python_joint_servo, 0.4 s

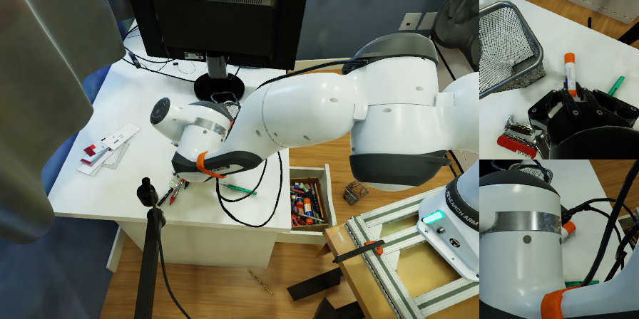R joints 83 65 -35 -80 16 114 -45, 398 461 18, 4 -50 -87, -100 -8 0, 26. Camera -115 606 800, 54 -18 -83, -32 -95 0
arm.servo_j([1.441, 1.127, -0.619, -1.401, 0.274, 1.997, -0.786])
arm.gripper.move(0.026)

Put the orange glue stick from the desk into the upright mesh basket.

arm.servo_j([1.490, 0.960, -0.645, -1.620, 0.337, 2.147, -0.787])
arm.gripper.move(0.000)
